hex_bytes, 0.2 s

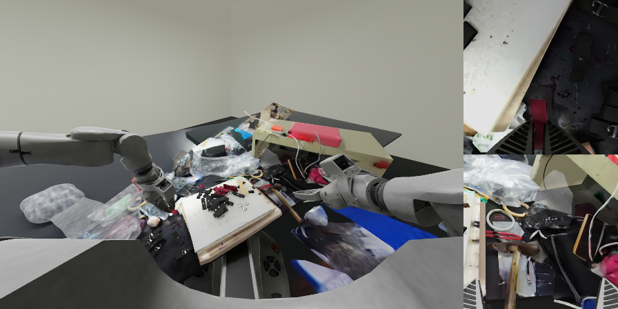R 295 351 361, -1 64 77, 88 -35 31, 119. L -267 489 367, 7 99 12, -48 14 -86, 9. Base. Camera 573, 0 51 86, 100 0 0

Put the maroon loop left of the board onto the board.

80080080080080080002086B7977D580380C770FFF800800800
